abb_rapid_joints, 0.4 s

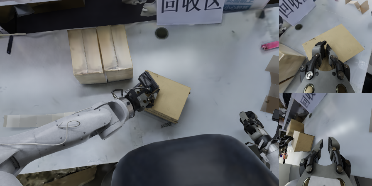R joints -64 16 -4 -127 16 -14 -47, 260 -374 99, 87 18 -45, -15 -77 -61, 16. L joints 23 -49 3 -111 30 14 -15, 386 -53 135, 43 -76 -49, -87 -49 -1, 0. Camera 191 34 969, 22 -3 -97, -12 -99 0
T_ROB_R: MoveAbsJ [-64.4,16.0,-3.8,-127.3,16.5,-13.5,-47.4], vmax, fine, tool0;
T_ROB_R: g_MoveTo 16.3;
T_ROB_L: MoveAbsJ [23.3,-49.4,3.4,-111.4,29.8,13.6,-14.6], vmax, fine, tool0;
T_ROB_L: g_MoveTo 0.0;

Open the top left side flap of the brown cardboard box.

T_ROB_R: MoveAbsJ [-66.9,4.4,-5.2,-120.8,-20.1,4.3,-54.0], vmax, fine, tool0;
T_ROB_R: g_MoveTo 6.2;
T_ROB_L: MoveAbsJ [23.2,-49.2,3.5,-111.2,29.7,13.7,-15.1], vmax, fine, tool0;
